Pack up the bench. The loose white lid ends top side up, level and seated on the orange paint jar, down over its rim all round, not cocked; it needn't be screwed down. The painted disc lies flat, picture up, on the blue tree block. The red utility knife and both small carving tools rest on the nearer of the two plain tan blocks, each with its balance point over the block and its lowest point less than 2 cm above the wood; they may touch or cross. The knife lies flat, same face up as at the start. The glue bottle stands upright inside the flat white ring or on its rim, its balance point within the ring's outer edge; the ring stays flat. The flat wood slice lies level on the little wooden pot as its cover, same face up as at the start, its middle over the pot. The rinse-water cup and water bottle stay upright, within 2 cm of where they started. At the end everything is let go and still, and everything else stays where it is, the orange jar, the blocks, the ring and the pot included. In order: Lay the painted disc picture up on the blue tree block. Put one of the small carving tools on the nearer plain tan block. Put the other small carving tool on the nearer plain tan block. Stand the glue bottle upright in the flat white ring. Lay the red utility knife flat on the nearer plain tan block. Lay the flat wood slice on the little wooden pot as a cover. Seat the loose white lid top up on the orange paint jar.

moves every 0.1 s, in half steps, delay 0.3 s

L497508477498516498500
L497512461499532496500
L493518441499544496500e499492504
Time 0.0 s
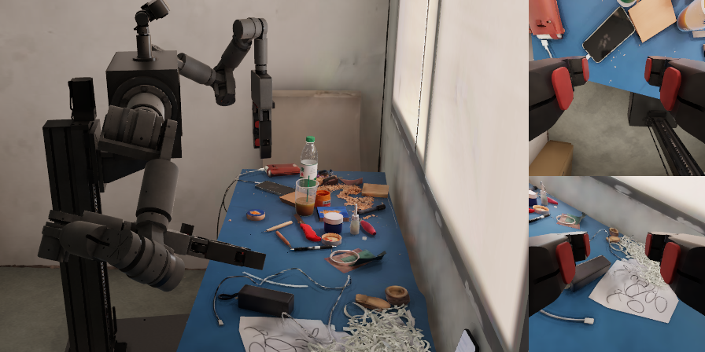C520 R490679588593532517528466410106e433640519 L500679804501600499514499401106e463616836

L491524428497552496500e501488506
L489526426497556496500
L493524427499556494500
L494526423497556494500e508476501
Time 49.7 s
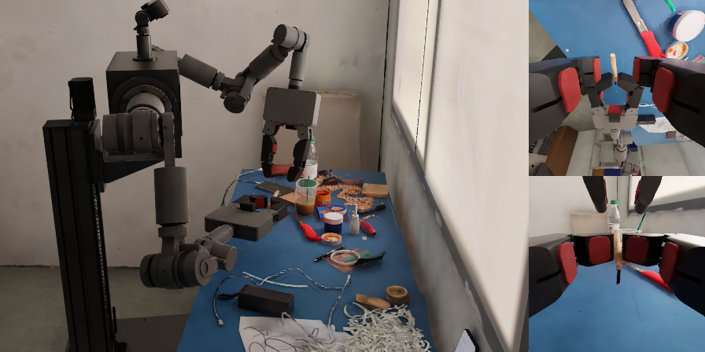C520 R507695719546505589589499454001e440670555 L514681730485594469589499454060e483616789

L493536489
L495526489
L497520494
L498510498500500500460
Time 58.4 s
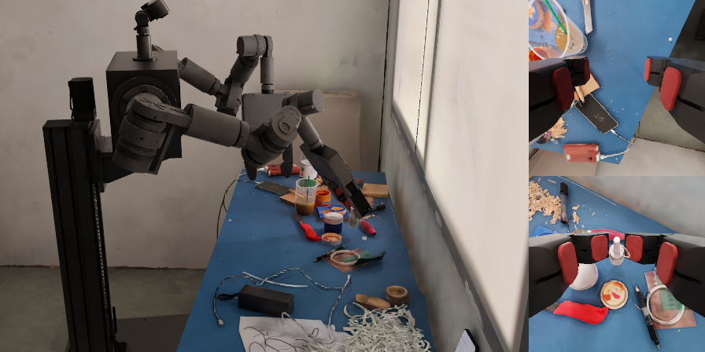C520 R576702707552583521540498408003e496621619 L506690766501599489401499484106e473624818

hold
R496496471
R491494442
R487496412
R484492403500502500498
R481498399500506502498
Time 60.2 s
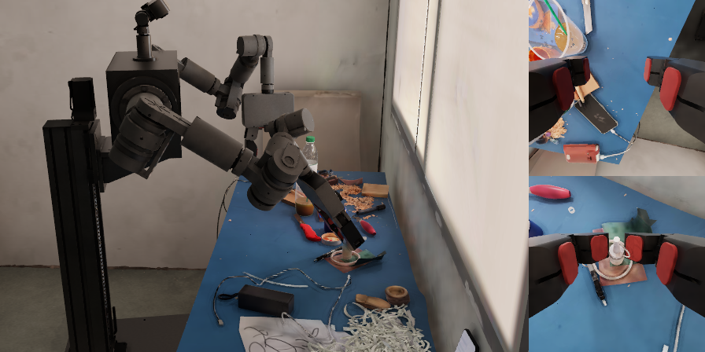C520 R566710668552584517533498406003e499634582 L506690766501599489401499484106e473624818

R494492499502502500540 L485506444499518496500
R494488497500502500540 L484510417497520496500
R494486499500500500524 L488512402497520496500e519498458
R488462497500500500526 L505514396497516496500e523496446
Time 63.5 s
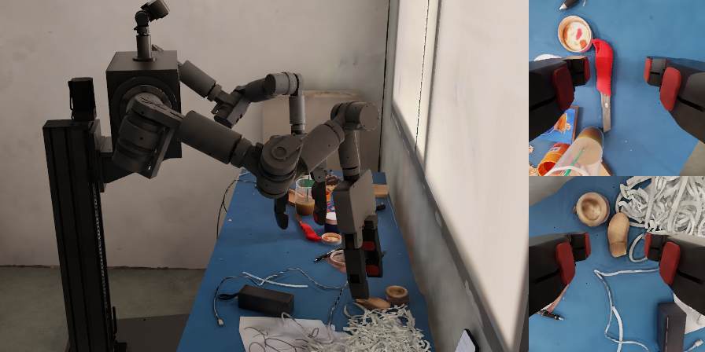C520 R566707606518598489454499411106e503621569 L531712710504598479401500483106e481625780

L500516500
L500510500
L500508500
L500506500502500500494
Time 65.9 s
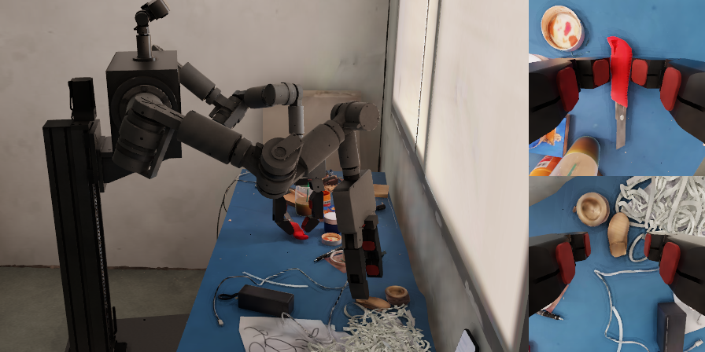C520 R566707606518598489454499411106e503621569 L530717710503598479401500484013e480628780

L442458499500500502495
L467480502500498500495
L492496501500500500514
L500500502500500500495
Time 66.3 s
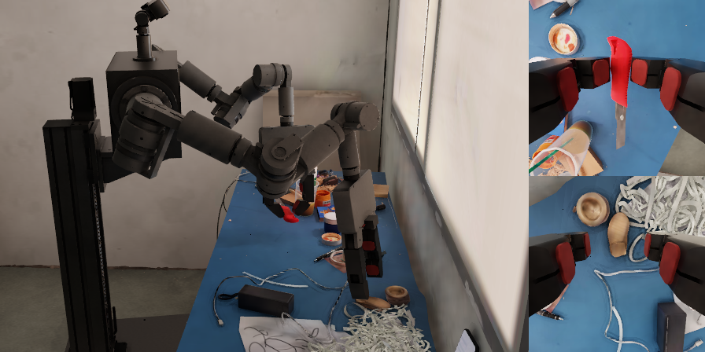C520 R566707606518598489454499411106e503621569 L521703709503598479401500484013e481626781

L500500500500500500495
L500500500500500500495
L500500500500500500514
L500500500500500500495
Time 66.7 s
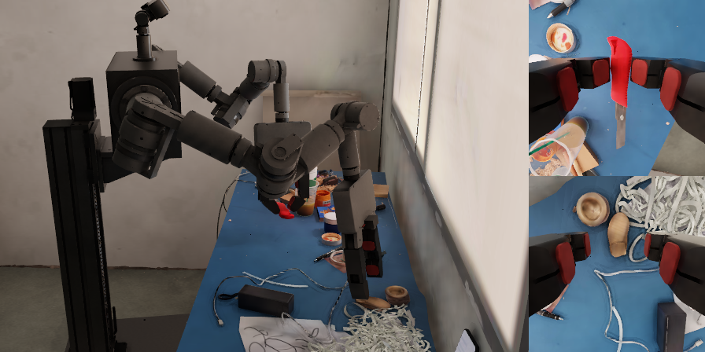C520 R566707606518598489454499411106e503621569 L518701709504598479401500483013e481626782

L488498531502500498495
L474494559504500499495
L463494586508500499495
L459492598508500497495
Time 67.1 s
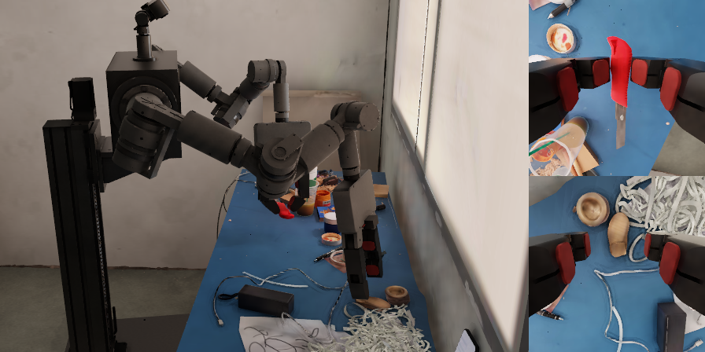C520 R566707606518598489454499411106e503621569 L518700710504598479401501484013e481627783

L461494602506496497495
L465496604506492497495
L474498610506488499495e474522565
L482500611504484499495
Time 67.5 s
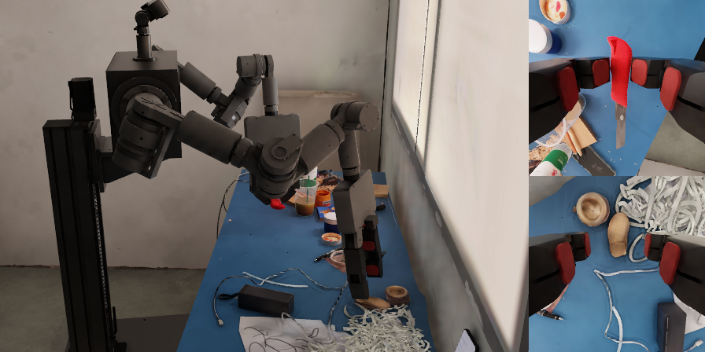C520 R566707606518598489454499411106e503621569 L510699728506598484401503484013e478630794

L490504612502480498495
L494506612502476498495
L515512607502476498495e458488589
L534516597501478496495e459484584
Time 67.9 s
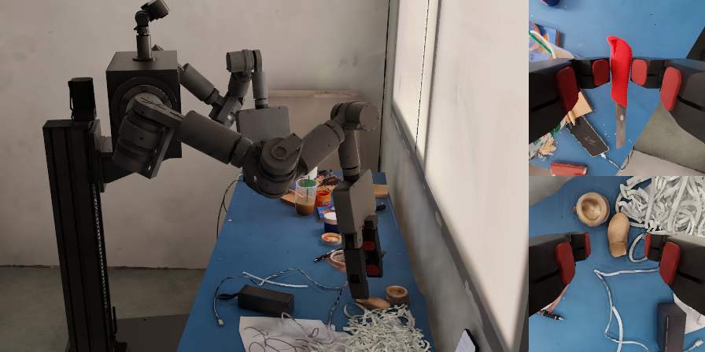C520 R566707606518598489454499411106e503621569 L506698751509599488404506474013e472634809

L568522567501484494495
L591528542501492494495
L592532520499496494495
L585536511501498494495
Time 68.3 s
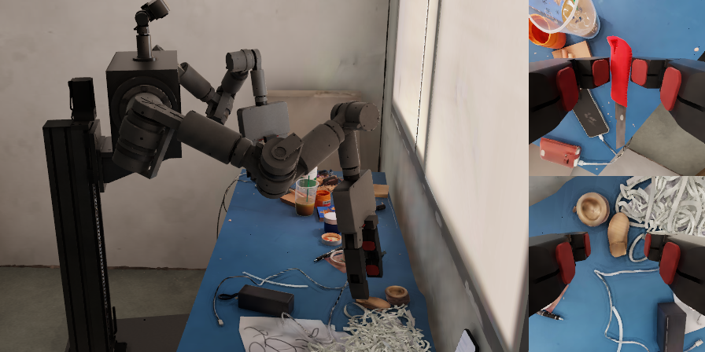C520 R566707606518598489454499411106e503621569 L511701772513599491409508459013e465634825

L558538505
L530536502
L512522502
L502506500
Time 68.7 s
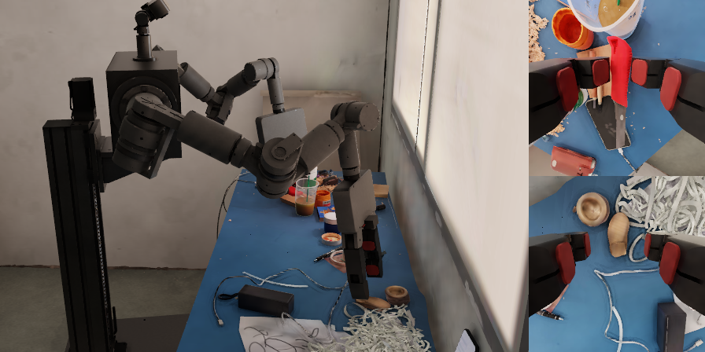C520 R566707606518598489454499411106e503621569 L528709776517598491411511456013e464634825

hold
hold
hold
R498506502500498498460 L502498500500500500540
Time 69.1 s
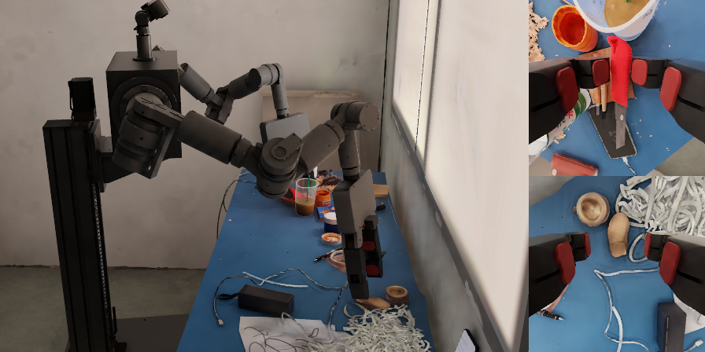C520 R566707606518598489454499411106e503621569 L531713777517598491411511456013e464635824

R496510501500496498460 L502496500498500500540
R496514499 L498488500498500500537
R498516500 L494480497500500500509
R500514500500500500494 L487464494
R500514498 L479450491
R500514498500500500508 L463454487499500506507
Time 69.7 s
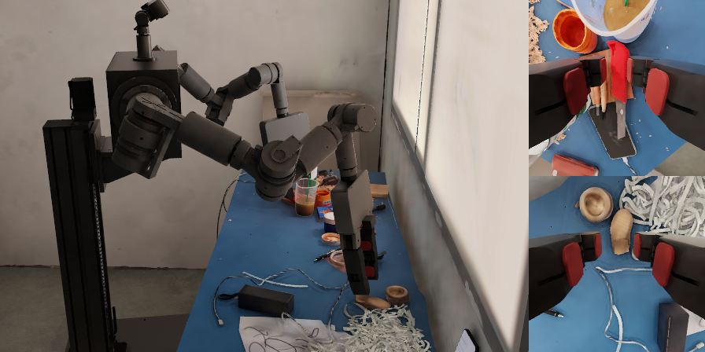C520 R565709608518598491456500410065e503623569 L531711776517598490411511456057e465635824

R500514500 L451462488500498512509
R500512500 L439454484502492516514
R500512500 L432444481504486519512
R500512500 L434436478506476515517
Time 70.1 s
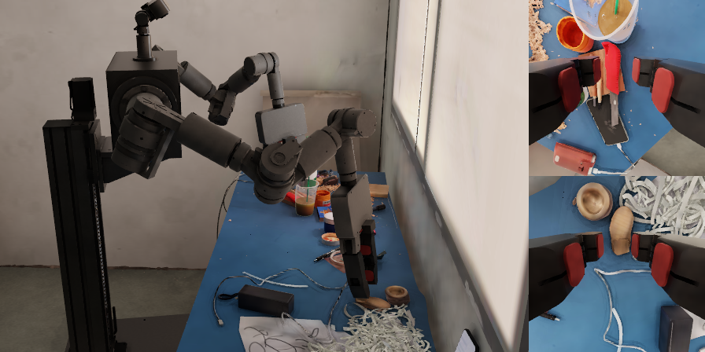C520 R566712608519598491456500410059e502624568 L524702774514599491411509456067e467631823

R500510498 L437430476506470513513
R500508498 L450436482507470511514e529436479
R500508500 L462444483507470507510e524430489
R500506500 L481470492506484503500
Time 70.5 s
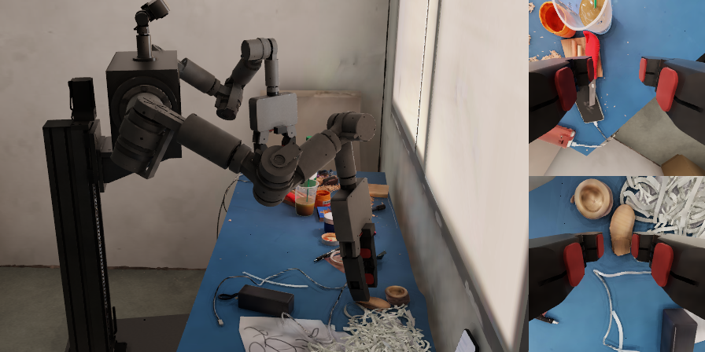C520 R566714608519598491456500410059e502625568 L511690770503600495418500443093e474623817

R500506500 L494492497
hold
R500500500500500500505 Le498490512
Le498490512
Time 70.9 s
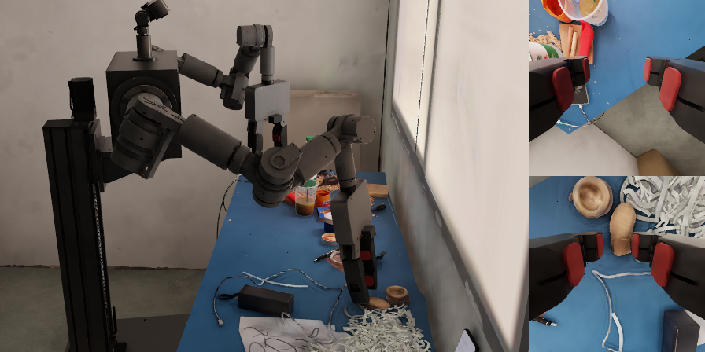C520 R566715608519598491456500410060e501626568 L505681768500600499428500431106e479613813

hold
hold
R500500500500500500505
hold
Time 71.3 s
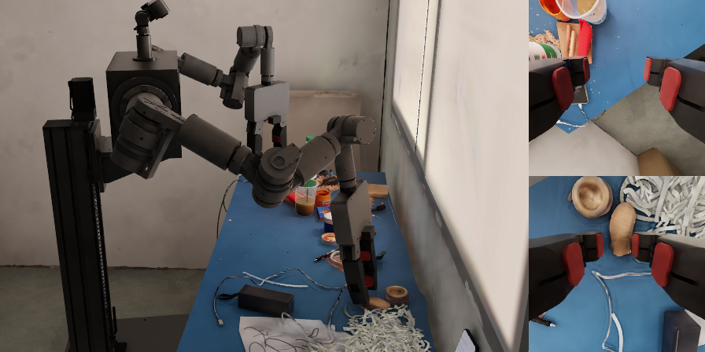C520 R566716608519598491456500410060e501626568 L504681768499600500427499431106e479613814

hold
hold
hold
hold
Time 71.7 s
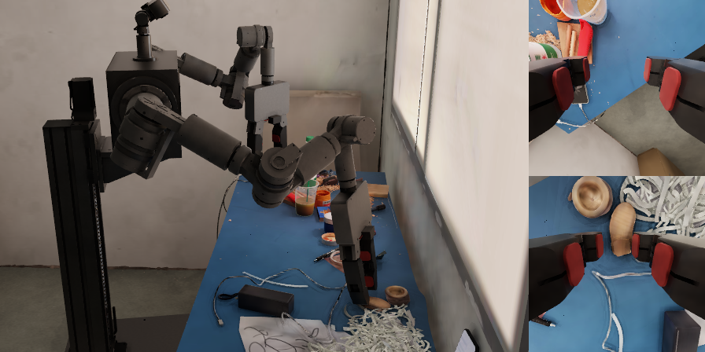C520 R566716608519598491456500410060e501626568 L504681768500600500428500431106e479613814

hold
hold
hold
hold
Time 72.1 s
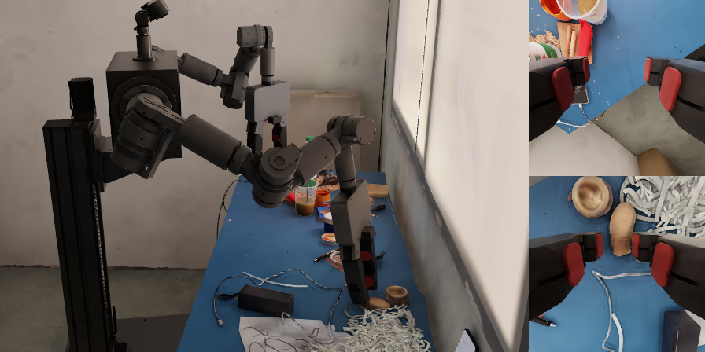C520 R566716608519598491456500410060e501626568 L504681767500600500428500431106e479612814

hold
hold
R500502500
R500504498
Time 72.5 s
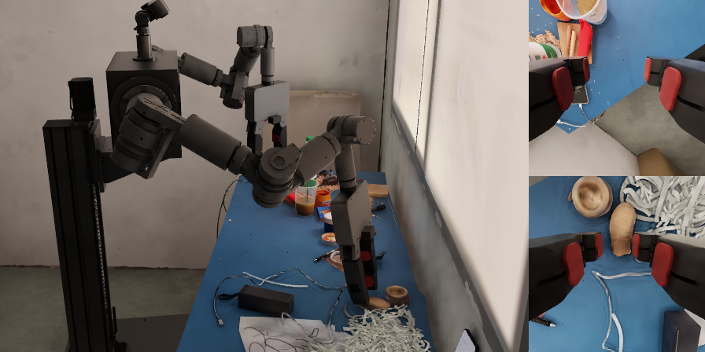C520 R566716608519598491456500410060e501626568 L504681768500600500428500431106e479612814

R500506500
R498504500
R498504500
R500506498
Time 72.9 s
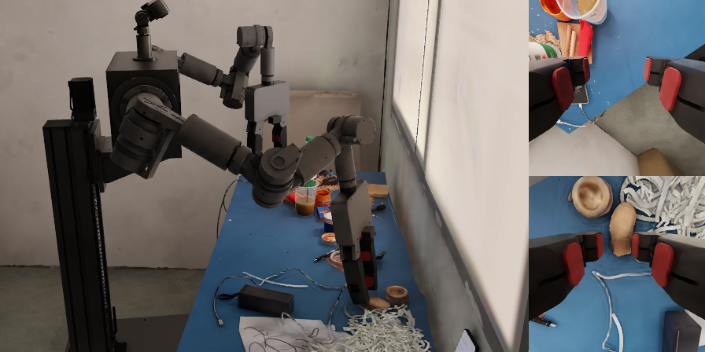C520 R566716608519598491456500410060e501626568 L504681768500600500428500431106e479612814

R500506500
hold
R500504500
R500504500
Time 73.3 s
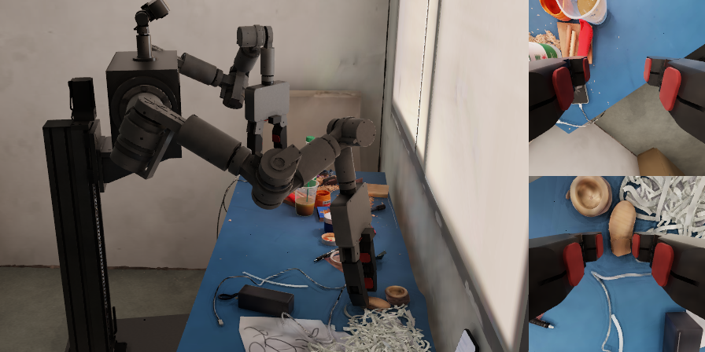C520 R565717608519598491456500410061e501627568 L504681768500600500428500431106e479612814

R500504500
R500506500
R500506500
R500504500
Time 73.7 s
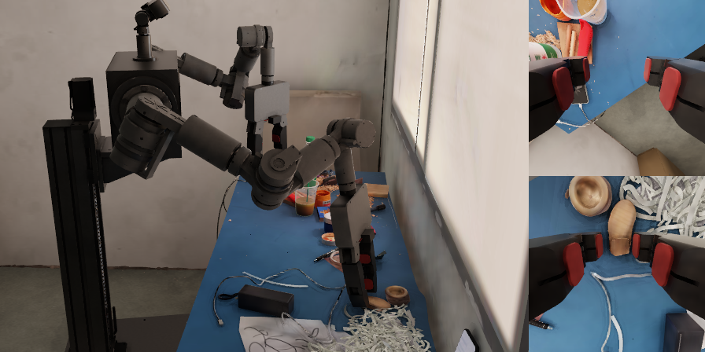C520 R565718608519598491456500410061e501627568 L504681768500600500428500431106e479612814

R500504500
R500506498
R500506500
hold
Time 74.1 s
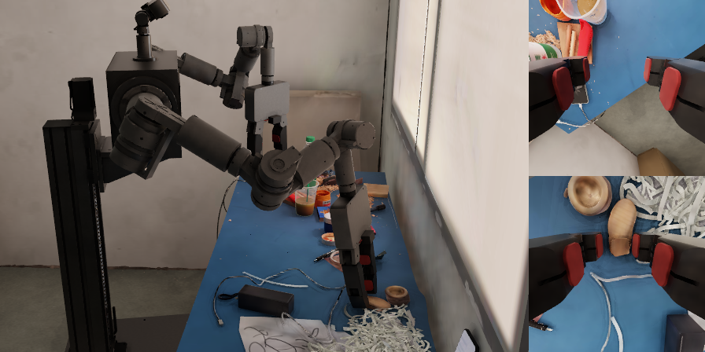C520 R565719608519598491456500410060e501628568 L504681768500600500428500431106e479612814

R498504500
R500502500
R498504498
hold
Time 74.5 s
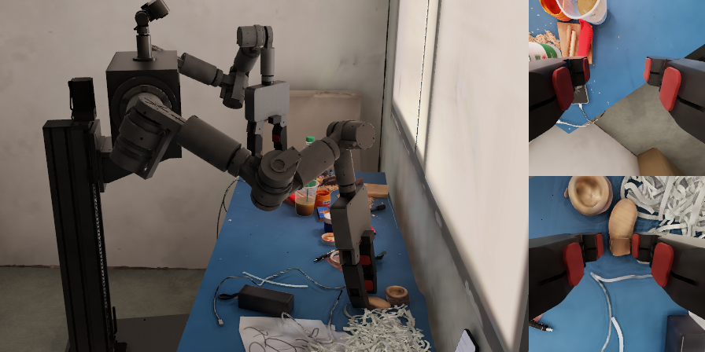C520 R566719608519598491456500410063e501628568 L504681768500600500428500431106e479612814

R498506500
R498504500
R498504500
R500500500
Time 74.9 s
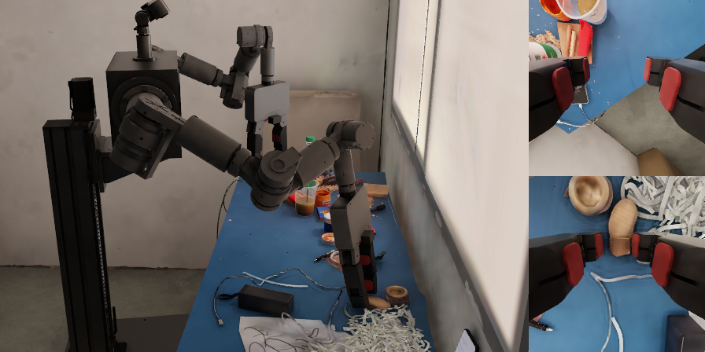C520 R566719608519598491457500410063e501628568 L504681768500600500428500431106e479612814

R500500500
R498500500
R498498500
hold
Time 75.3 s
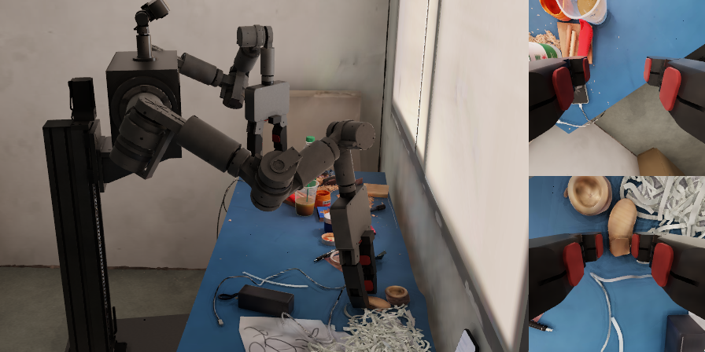C520 R566719608519598491456500410062e501628568 L504681768500600500428500431106e479612814

R500498500
R500496500
R500496500502500502500
R500496500501502504500
R502496498501502506500
R502498498503502506500
R502498498503502506500
R502498498503502506500
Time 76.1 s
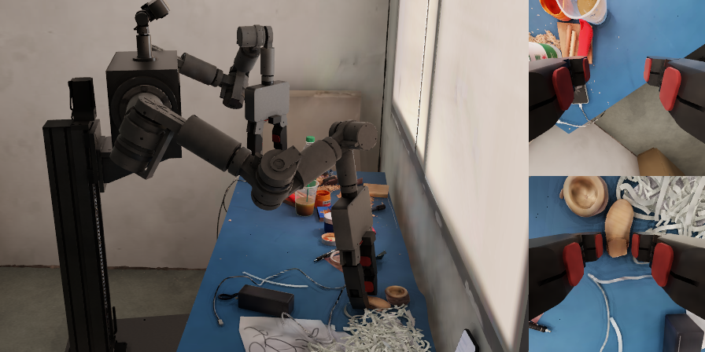C520 R565719606517598491455499411062e501627568 L504681768500600500428500431106e479612814

R502498498503500504505
R502500498503502504507
R502502498503502506500
R502502496503502508500
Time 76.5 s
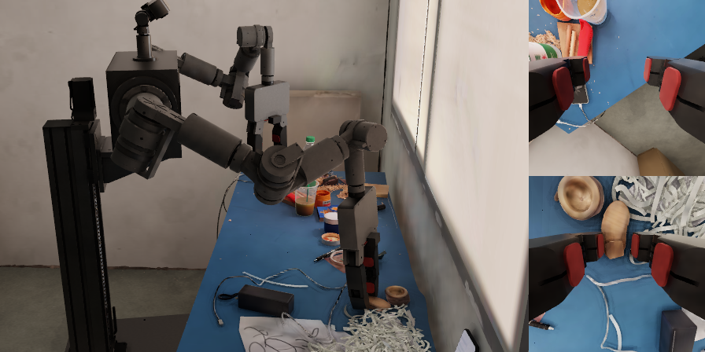C520 R565718605512599492454498411063e502625570 L504681768500600500428500431106e479612814

R504502497505502509500
R504502499505502507500
R502502500
R500504500
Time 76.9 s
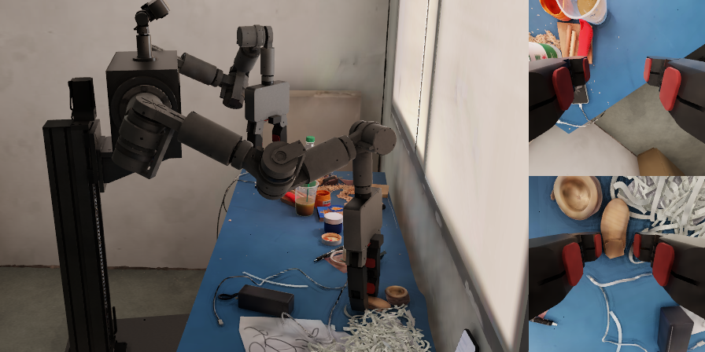C520 R565719605506600495453498412068e503623572 L504681768500600500428500431106e479612814

R500504502
R500506500
R500506500
hold
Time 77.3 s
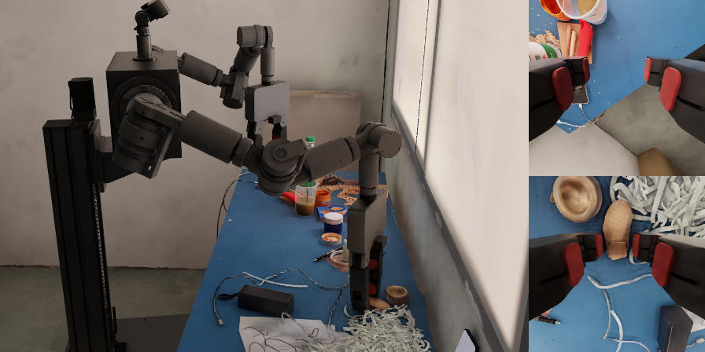C520 R566719605504600497452499412066e504621573 L504681768500600500428500431106e479612814

R500504500
R500506498
R500500500
R500500500
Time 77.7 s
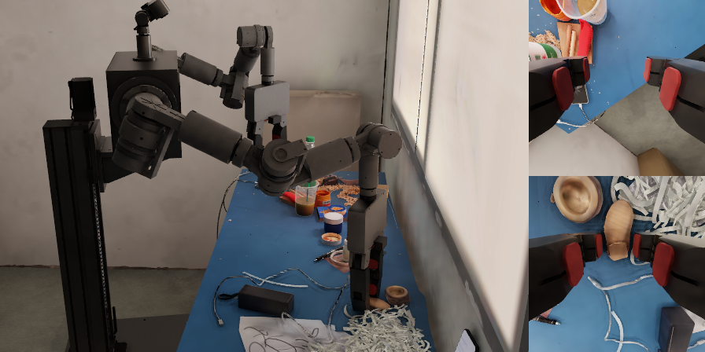C520 R566719605504600497452499412067e504621573 L504681768500600500428500431106e479612814

hold
hold
hold
hold
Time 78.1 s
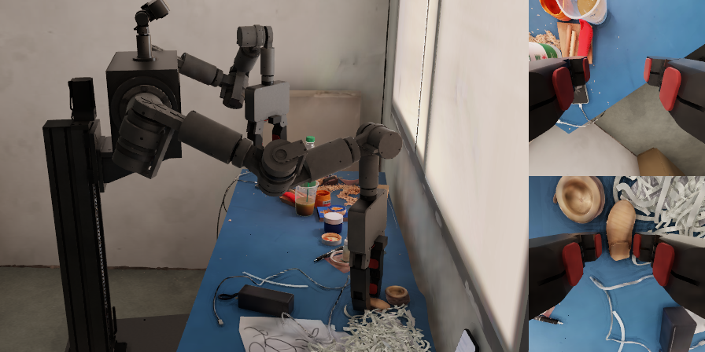C520 R567719606504600498452500412066e504621573 L504681768500600500428500431106e479612814

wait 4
R498502498500500500489
R497504496498500500489
R498506498500500500489
R500506500500500500495
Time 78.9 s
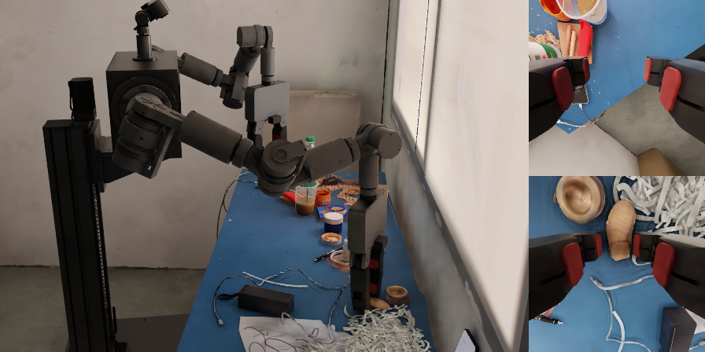C520 R567720606504600498452500412061e504622573 L504681768500600500428500431106e479612814

R500508500500500500489
R500506500500500500489
R500506500500500500489
R500502500500500500489
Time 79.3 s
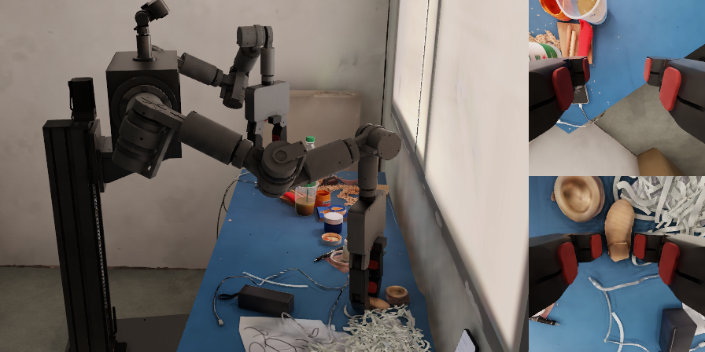C520 R567720606505600497453500412042e504622573 L504681768500600500428500431106e479612814

R500500500
R500500500500500500504
R498502498500500500508
R500502500500500500510
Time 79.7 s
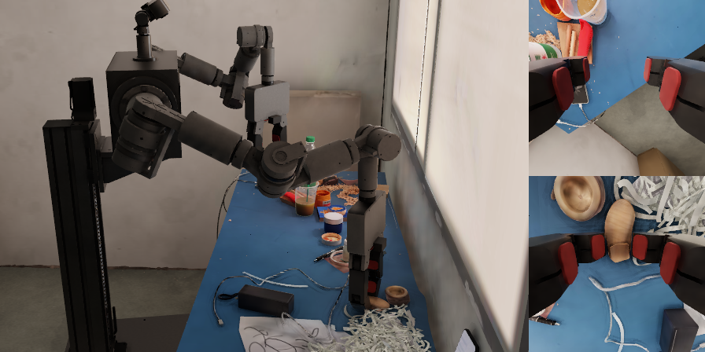C520 R566721606504600498453500412025e504622573 L504681768500600500428500431106e479612814

hold
R500476500500500500491
R502450498500500500491
R509442493500500500492
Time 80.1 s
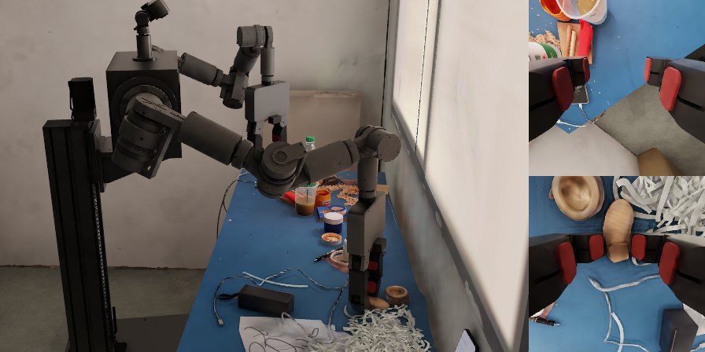C520 R566721606504600497453500412026e504622573 L504681768500600500428500431106e479612814

R519438492500500500495
R513464494500500500505
R504490497
hold
